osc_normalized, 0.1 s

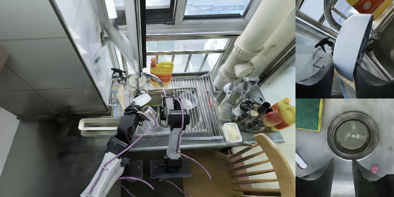R 344 -138 -114, 40 3 -92, 0 -100 -3, 28. L 274 43 249, 93 -35 -15, -34 -61 -71, 29. Camera -114 -4 982, 50 -2 -87, -4 -100 0

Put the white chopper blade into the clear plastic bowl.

[0.013, -0.010, -0.013, -0.004, 0.000, 0.004, 0.36, -0.003, 0.001, -0.003, 0.011, -0.004, 0.000, 0.58]
